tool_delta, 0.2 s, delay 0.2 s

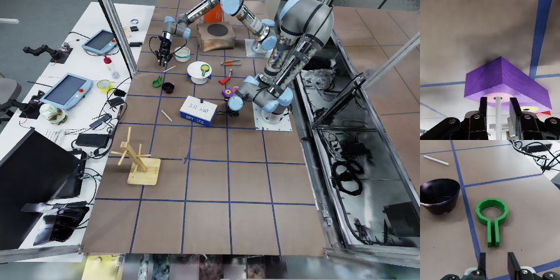R -314 941 1142, -20 62 -76, -97 0 26, 27. L 218 955 833, 13 70 70, -98 0 19, 28. Camera 1014, 5 88 47, 100 -5 0

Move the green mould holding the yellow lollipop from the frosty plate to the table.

R500500500500500500499 L498501477500500500499
